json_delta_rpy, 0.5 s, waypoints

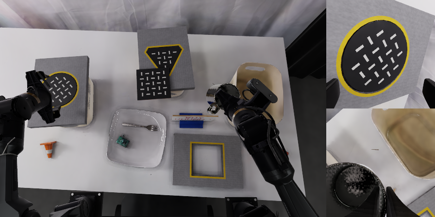R 346 -206 259, 54 -11 -84, -59 -76 -28, 8. L 375 394 228, 52 14 -84, 81 24 54, 100. Camera 148 3 859, 29 2 -96, 4 -100 -1

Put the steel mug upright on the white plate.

{"right": {"position": {"x": -43.6, "y": 161.3, "z": -30.8}, "rotation": {"roll": -7.1, "pitch": -0.9, "yaw": 28.8}, "grip": 0.00}, "left": {"position": {"x": 0.3, "y": -0.2, "z": 0.0}, "rotation": {"roll": -0.1, "pitch": -0.1, "yaw": 0.0}}}
